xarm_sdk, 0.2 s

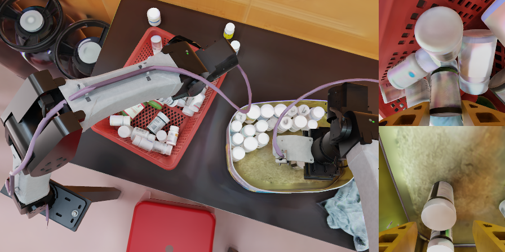R 351 -212 76, -5 -5 -100, 92 38 -6, 50. L 410 163 67, 34 39 -85, -62 -59 -52, 28. Camera 164 8 768, 19 8 -98, 44 -90 1
right.set_servo_cartesian([351.1, -211.8, 76.5, -176.4, 1.4, 112.6])
right.set_gripper_position(446)
left.set_servo_cartesian([410.4, 163.2, 66.6, -148.7, 2.4, -45.2])
left.set_gripper_position(249)

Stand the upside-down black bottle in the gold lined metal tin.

right.set_servo_cartesian([343.5, -208.8, 134.0, -182.3, -5.5, 115.8])
right.set_gripper_position(451)
left.set_servo_cartesian([397.3, 162.7, 129.3, -154.1, -1.9, -47.7])
left.set_gripper_position(201)
